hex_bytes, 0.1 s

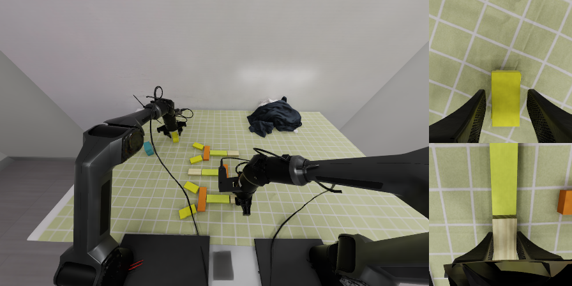R 96 486 162, -7 100 0, 2 0 100, 29. L -224 469 506, -9 97 24, 93 0 36, 44. Camera 504, 1 73 68, 100 -1 0

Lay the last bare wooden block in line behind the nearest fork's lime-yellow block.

800800800800800800FFF800800800800800800996
